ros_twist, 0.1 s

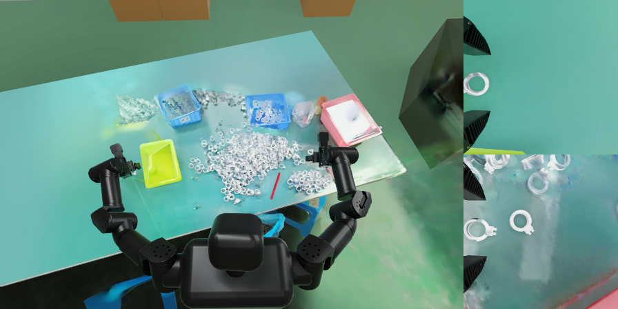R 597 -452 22, 41 -2 -91, -5 -100 0, 65. L 554 576 23, 37 17 -91, 41 -91 -1, 65. Camera -86 0 1307, 49 1 -87, -1 -100 -2

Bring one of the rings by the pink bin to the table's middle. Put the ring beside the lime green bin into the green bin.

right_twist: {linear: {x: 0.010, y: -0.009, z: -0.032}, angular: {x: 0.00, y: 0.00, z: 0.00}}
right_gripper: {position: 0.025}
left_twist: {linear: {x: -0.010, y: 0.005, z: -0.030}, angular: {x: 0.04, y: 0.02, z: 0.05}}
left_gripper: {position: 0.024}
